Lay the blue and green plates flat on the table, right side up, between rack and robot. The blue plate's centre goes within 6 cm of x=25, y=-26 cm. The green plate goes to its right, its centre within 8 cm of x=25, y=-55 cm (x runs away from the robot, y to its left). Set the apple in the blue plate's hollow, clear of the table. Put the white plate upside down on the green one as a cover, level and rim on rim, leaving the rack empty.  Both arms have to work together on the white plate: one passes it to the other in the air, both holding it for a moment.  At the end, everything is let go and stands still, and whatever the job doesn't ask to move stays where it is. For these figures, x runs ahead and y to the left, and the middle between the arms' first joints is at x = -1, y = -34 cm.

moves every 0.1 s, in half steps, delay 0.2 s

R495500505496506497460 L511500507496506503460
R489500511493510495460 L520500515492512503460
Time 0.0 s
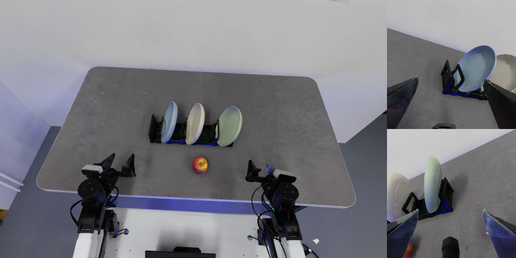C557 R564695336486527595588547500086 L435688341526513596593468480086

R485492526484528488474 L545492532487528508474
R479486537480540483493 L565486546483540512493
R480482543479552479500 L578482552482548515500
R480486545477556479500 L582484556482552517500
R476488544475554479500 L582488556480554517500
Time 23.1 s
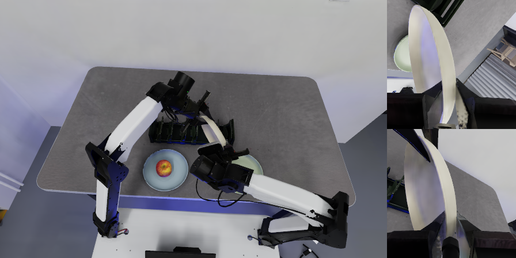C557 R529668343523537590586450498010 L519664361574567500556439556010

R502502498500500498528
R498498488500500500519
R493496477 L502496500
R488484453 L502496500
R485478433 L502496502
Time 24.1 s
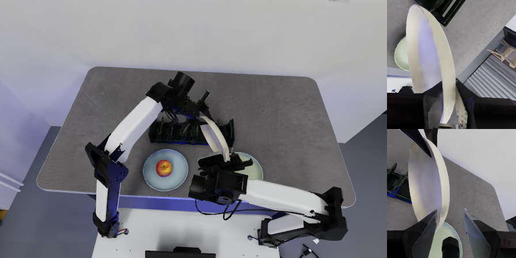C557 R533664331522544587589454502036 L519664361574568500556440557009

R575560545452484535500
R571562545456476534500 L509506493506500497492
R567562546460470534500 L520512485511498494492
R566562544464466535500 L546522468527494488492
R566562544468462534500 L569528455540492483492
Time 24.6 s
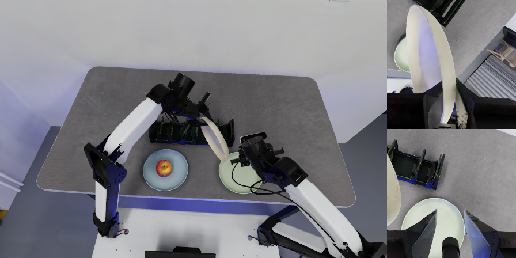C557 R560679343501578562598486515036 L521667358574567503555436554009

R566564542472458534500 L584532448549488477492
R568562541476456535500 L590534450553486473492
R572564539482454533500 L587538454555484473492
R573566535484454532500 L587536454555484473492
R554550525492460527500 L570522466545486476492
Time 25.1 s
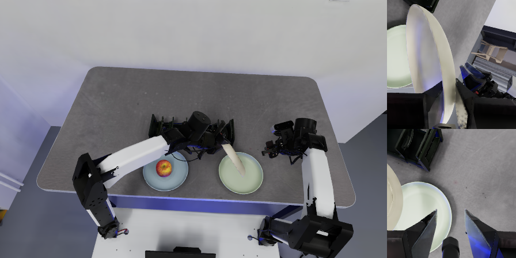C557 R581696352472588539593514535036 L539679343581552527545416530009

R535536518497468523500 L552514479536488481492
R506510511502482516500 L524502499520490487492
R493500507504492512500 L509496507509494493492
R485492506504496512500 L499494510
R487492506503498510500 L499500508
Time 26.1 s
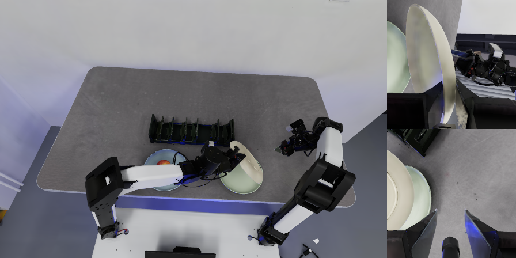C557 R590704356454585527581527552036 L549683337584534542532406511009

hold
hold
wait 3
L502504500
L502508500
L506518497502500498492
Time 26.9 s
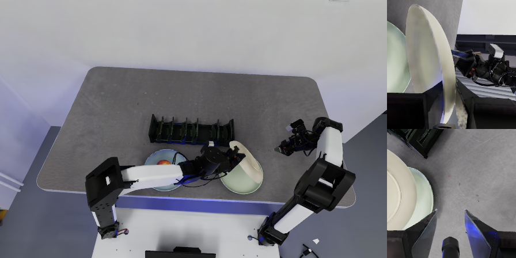C557 R590704356453584526581528552036 L549684337584534542532406511009

L508526497503500496492
L511532494503500494492
L513530494505500493492
L512520496503500494492
L508512497503500496492
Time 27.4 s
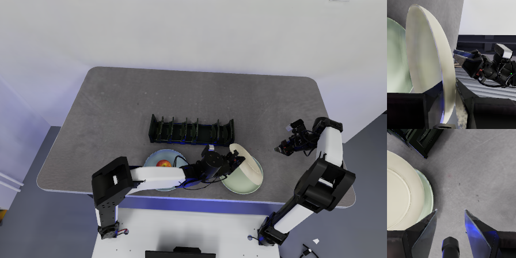C557 R590704356453584526581528552036 L551691337585531543530405509009

L501504496500500498514
L497502494496502503509
L493508491491502509516
L489512489489502511509
L484520488488504514517
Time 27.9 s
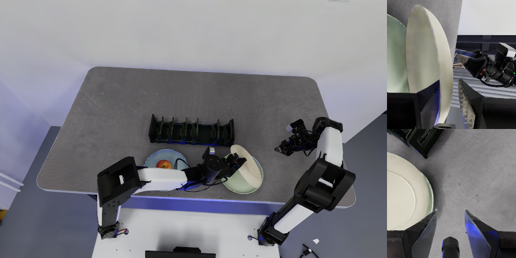C557 R590704356453584526581528552036 L551693336584531544530405509022

L482526486486504516513
L480536487483502522519
L478542485481502525513
L474544483480502531519
L469542482476502535513
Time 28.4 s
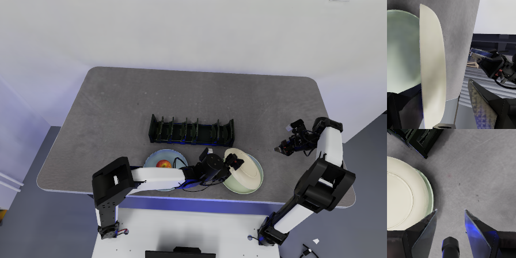C557 R590704356453584526581528552036 L547699334579547539543412518051

L469542482476500535517
L469546482479500537512
L474548483480500535515
L478550485482500533510
L482546486483500526508
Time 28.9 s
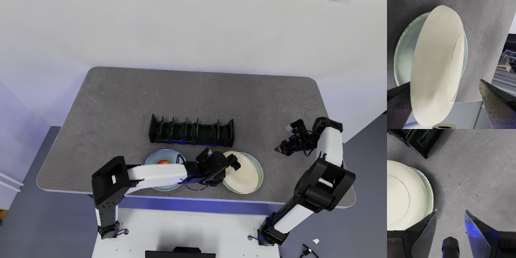C557 R590704356453584526581528552036 L541709331562572530566431529081

L485542490487500522500
L487536492490500517500
L487532492492498513500
L487526492493498509500
L489524493493498507500
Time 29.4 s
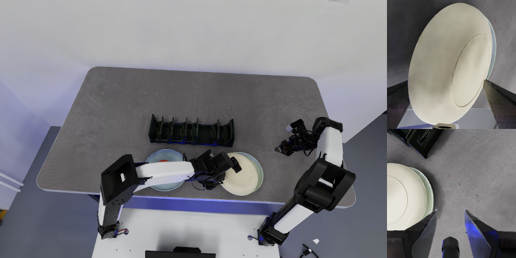C557 R590704356453584526581528552036 L539716330553581525574441533085

L491518493495500507500
L493514493495500505500
L493510495
L493508495
L493508495
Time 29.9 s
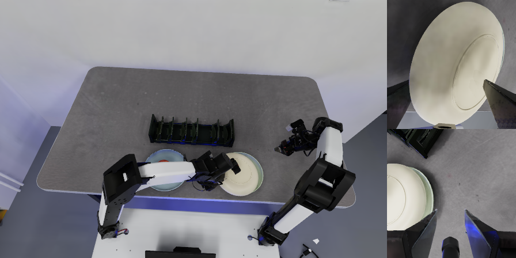C557 R590704356453584526581528552036 L538718330552582524575443534085

L493508495
L495506495
L496506497
L498504498
hold
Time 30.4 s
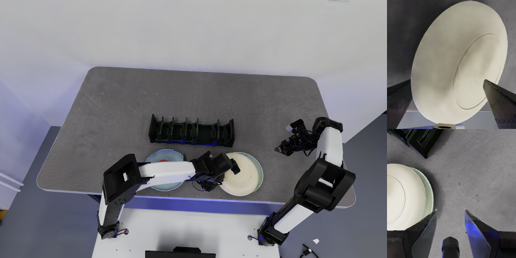C557 R590704356453584526581528552036 L537719330550583523575444535085

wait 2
R494516497 L498500498499500506500
R489532495 L494500497495500511500
R474568489 L491500495494500515500
R466592486 L491500495494500515500
R464592487 L496502499495500511500
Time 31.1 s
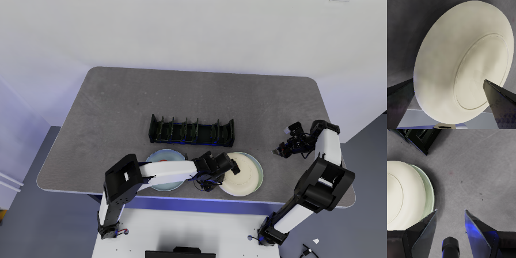C557 R587711354452584525580530552036 L537719329546587521579450536085

R468578490506502497500 L502500500
R477544497505502495500 L510498503
R486522500506502497500 L515496506
R494506503 L519498508
L519498508
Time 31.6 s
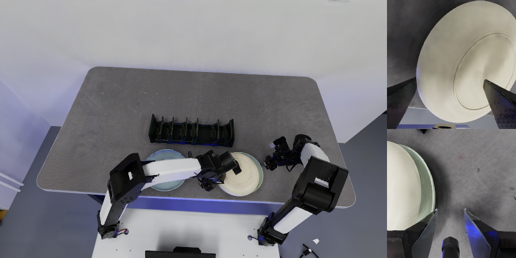C557 R579727350453584526580529552036 L537720329541589519581455537085

L519498508
L521496507
L517496508
L513496504
L508496503
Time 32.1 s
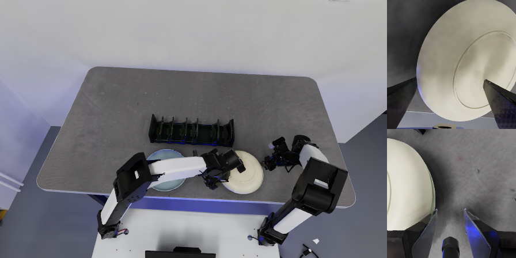C557 R579727351453584527581528552036 L541720331541589519581455538085

L508496503
L502494500
L498494498
R506500501 L483478492
R511500505 L472460486
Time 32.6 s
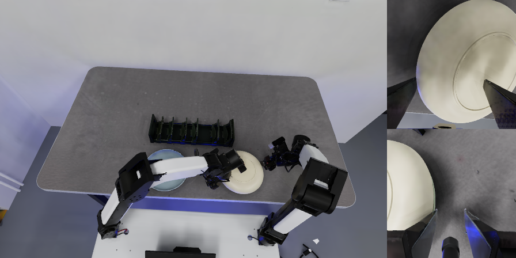C557 R579727351453584527581528552036 L540721330540590518581456538086

R524484511500500498540 L465430482
R535470518500500498540 L459414479
R545442518500500500535 L461424483
R547424516498498500517 L470440486
R536430511498498500506 L483468492
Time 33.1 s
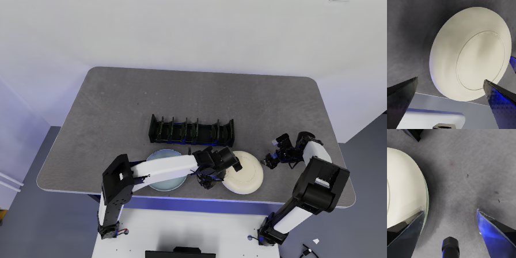C557 R585721354454584528581527551080 L533706327542589519580454537086

R523446505 L494486497
R512476498 L500494500
R506494497 L500494500
L500494500
L500494502
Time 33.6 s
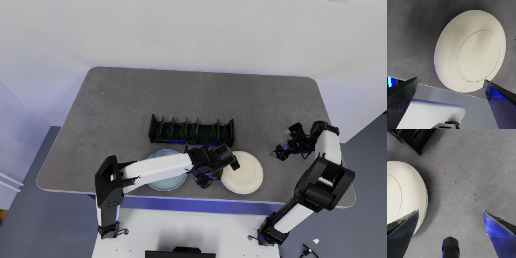C557 R590709356454584527581528552086 L531703326541589518581455538086

L500494502
R504502501 L500494502
L500496502
hold
hold
hold
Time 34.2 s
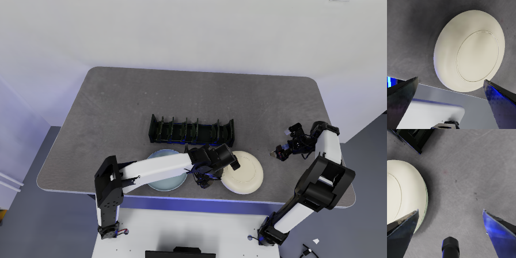C557 R591710356454584527581528552086 L531702326541589519581455537086

hold
hold
hold
hold
hold
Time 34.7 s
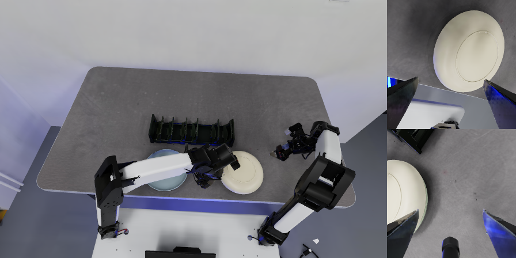C557 R591710356454584527581528552086 L532702326541589519581454537086

hold
hold
hold
hold
hold
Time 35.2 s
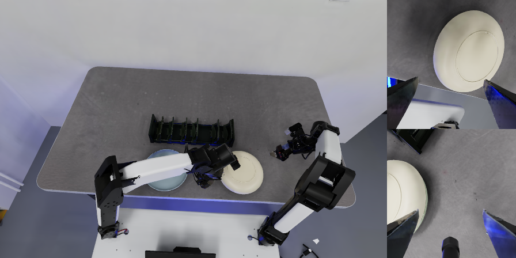C557 R591710356454584527581528552086 L532702326541589519581454537086

done
